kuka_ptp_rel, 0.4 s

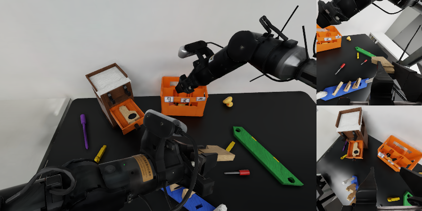R joints 26 106 -95 19 49 -19, 425 -40 262, 37 48 -80, 62 -77 -17, 65. L joints -63 68 -43 -19 3 -13, 167 -42 313, 37 -83 -42, -71 -54 45, 28. Camera 27 36 628, 65 3 -76, -1 -100 -4

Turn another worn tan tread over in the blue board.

R: PTP_REL {A1 -3.57, A2 -7.04, A3 3.28, A4 7.04, A5 2.60, A6 -0.13}
R: GRIP(66.0)
L: PTP_REL {A1 -0.81, A2 -1.86, A3 2.87, A4 1.99, A5 -5.62, A6 -9.21}
L: GRIP(22.6)
